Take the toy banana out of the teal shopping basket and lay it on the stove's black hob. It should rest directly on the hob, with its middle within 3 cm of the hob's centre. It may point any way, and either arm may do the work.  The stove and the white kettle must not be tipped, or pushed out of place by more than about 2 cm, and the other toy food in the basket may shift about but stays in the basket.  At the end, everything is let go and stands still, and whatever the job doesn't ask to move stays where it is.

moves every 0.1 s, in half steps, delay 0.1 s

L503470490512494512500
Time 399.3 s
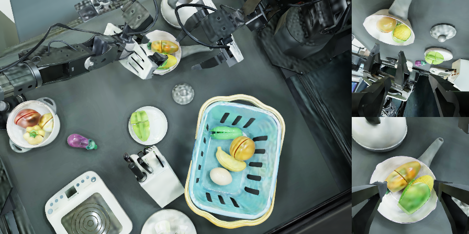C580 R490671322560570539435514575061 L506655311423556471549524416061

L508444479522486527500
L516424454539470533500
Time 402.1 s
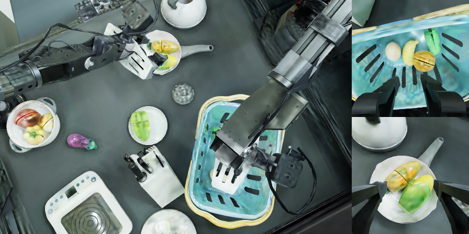C580 R490672322560570539435514575061 L534656253522597489539502592033

L495484497
L496486498
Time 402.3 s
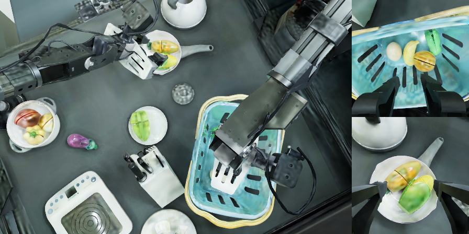C580 R490672322560570539435514575061 L534656253522597488539502592033

L500490500
L500492500
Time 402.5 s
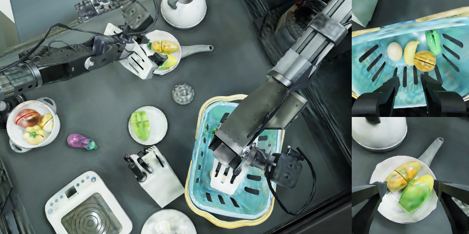C580 R490672322560570539435514575061 L534656253521597488539503592033

L500494500
hold
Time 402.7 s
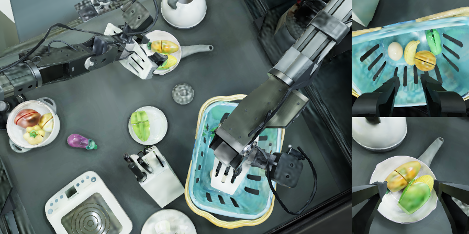C580 R490672322560570539435514575061 L534655253521597487539503592033

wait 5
L499518502
L496536504
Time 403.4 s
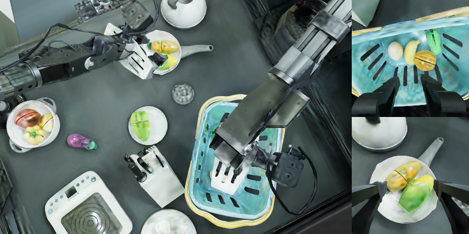C580 R490672322560570539435514575061 L533655253521597487538504592033

L493564510
L493582514
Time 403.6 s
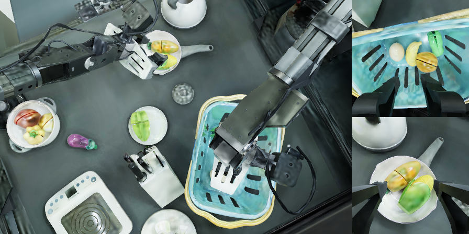C580 R490672322560570539435514575061 L533658252519597485538506592033

L496596513504502496500
L498600513504502496500
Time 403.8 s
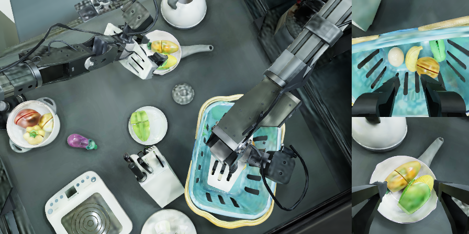C580 R490672322560570539435514575061 L532664253519597485538506592033

L504592509504500496500
L507582508504500496500
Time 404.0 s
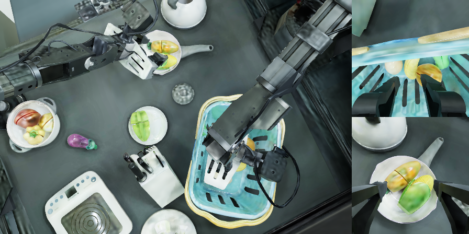C580 R490672322560570539435514575061 L531671253519597485538507592033

L509568509506500496500
L512556508506502496500
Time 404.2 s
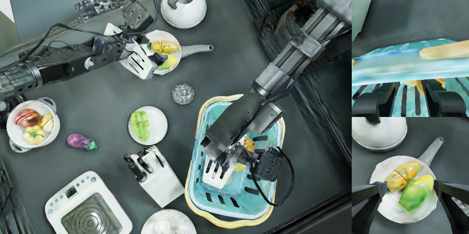C580 R490672322560570539435514575061 L531675253519597485539507592033

L513546506504500496506
L512542508504500496506
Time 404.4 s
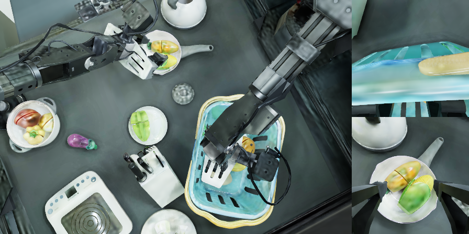C580 R490672322560570539435514575061 L531678253519597485539507592034

L514540507504498496515
L514538507506498496512
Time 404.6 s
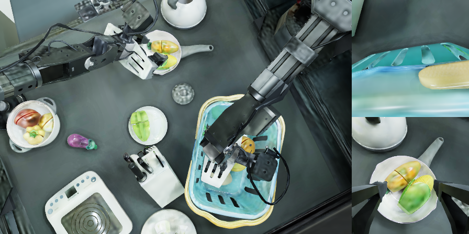C580 R490672322560570539435514575061 L531679253519597485539507592043

L514538507506500496511
L517538506504498496506
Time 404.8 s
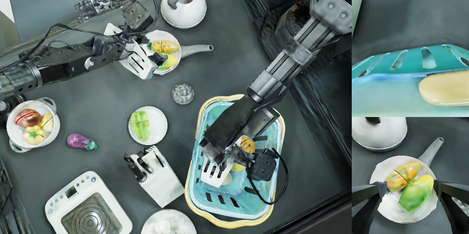C580 R490672322560570539435514575061 L531681253519597485540507592051

L519536507504498496500
L520534505505498494500
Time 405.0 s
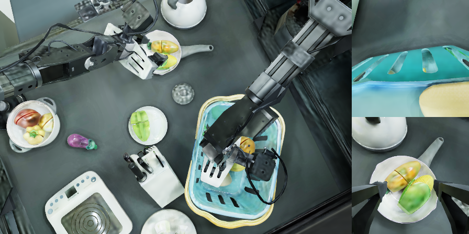C580 R490672322560570539435514575061 L531682253518597485540507592054

L520532505507498495500
L517526506506498496500
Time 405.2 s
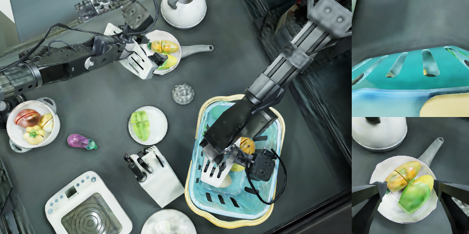C580 R490672322560570539435514575061 L532683253519597485540506592054

L515522505504498496492
L513520509504498496492
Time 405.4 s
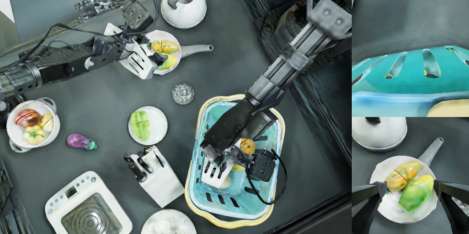C580 R490672322560570539435514575061 L532684253519597485540507592051

L515522510506498496488
L513522509506500496492
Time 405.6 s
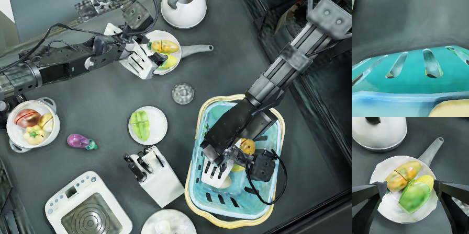C580 R490672322560570539435514575061 L532684253519597485539506592044

L511516505504500496491
L510508503504500497494
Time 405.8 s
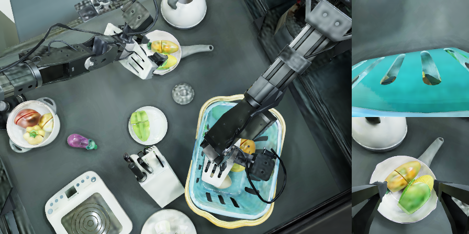C580 R490672322560570539435514575061 L532686254520597487539505592038

L508504502501500498490
L507504499501500498492
